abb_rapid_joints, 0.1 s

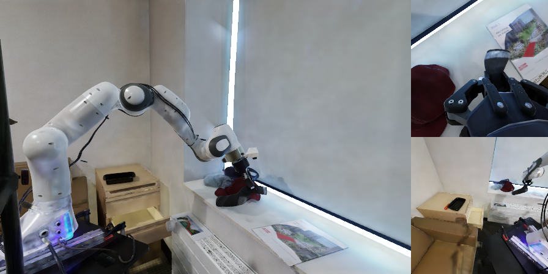R joints -36 47 -13 -86 -14 159 -137, 554 -609 175, 14 -48 -86, -96 -26 -1, 28. Camera -399 -800 540, 89 43 -13, 44 -90 2
MoveAbsJ [-35.6,47.4,-13.1,-86.2,-14.2,158.6,-137.0], vmax, fine, tool0;
g_MoveTo 28.0;

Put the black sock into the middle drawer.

MoveAbsJ [-29.4,33.2,-17.3,-102.2,-15.9,156.7,-131.5], vmax, fine, tool0;
g_MoveTo 0.2;
